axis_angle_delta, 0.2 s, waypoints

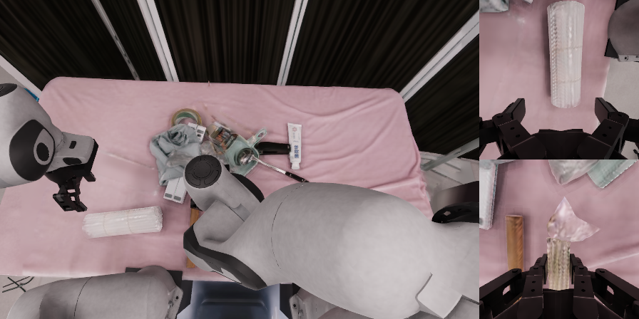R 241 72 80, -1 -1 -100, 11 -99 1, 25. L 240 412 175, -29 -5 -96, -94 -16 29, 85. Camera 89 4 855, 38 1 -93, 6 -100 1

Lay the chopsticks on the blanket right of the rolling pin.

right position: -0.9 -1.1 -2.7; rotation: 0.17 -0.13 -0.98 3.0; gripper: 0.0
left position: 0.0 0.0 0.0; gripper: 8.5
